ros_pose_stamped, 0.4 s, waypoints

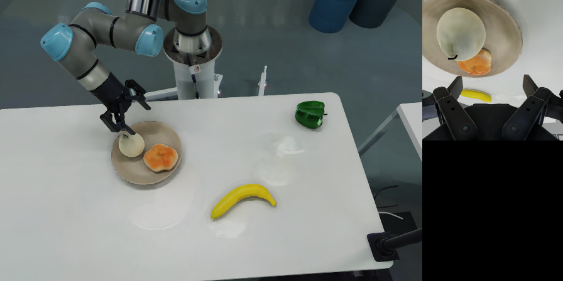R 475 -18 114, 9 53 -84, -98 18 1, 88. Camera 883 277 854, -47 -10 -88, -23 97 1
pose: {position: {x: 0.4747, y: -0.0182, z: 0.1139}, orientation: {x: -0.612, y: 0.739, z: 0.183, w: 0.213}}
gripper: {position: 0.0883}

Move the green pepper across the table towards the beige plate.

pose: {position: {x: 0.4127, y: 0.1248, z: 0.1157}, orientation: {x: -0.621, y: 0.758, z: 0.128, w: 0.151}}
gripper: {position: 0.0884}
